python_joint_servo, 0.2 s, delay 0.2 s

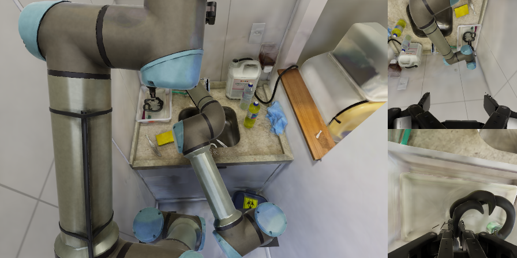R joints 113 -22 25 -96 -81 -75, 751 293 94, -3 15 -99, -99 -17 1, 11. L joints -101 -72 -61 -93 100 -2, 367 68 789, 71 6 -71, 2 100 10, 88. Camera -123 48 1062, 55 -1 -84, -4 -100 -2
right.servo_j([1.976, -0.389, 0.443, -1.669, -1.420, -1.313])
right.gripper.move(0.011)
left.servo_j([-1.755, -1.258, -1.072, -1.619, 1.751, -0.036])
left.gripper.move(0.088)

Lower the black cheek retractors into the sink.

right.servo_j([1.976, -0.393, 0.445, -1.671, -1.420, -1.313])
right.gripper.move(0.000)
